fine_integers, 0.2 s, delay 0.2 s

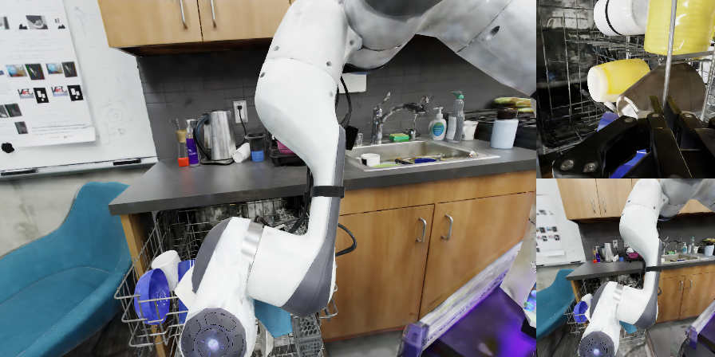R 399 419 -119, 77 -34 -54, -50 21 -84, 9. Camera -67 573 306, 83 -47 -32, -51 -86 -7
39911,41897,-11881,-13116,19893,-10884,897

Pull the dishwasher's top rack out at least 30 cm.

38636,42275,-11778,-12911,20101,-10871,0
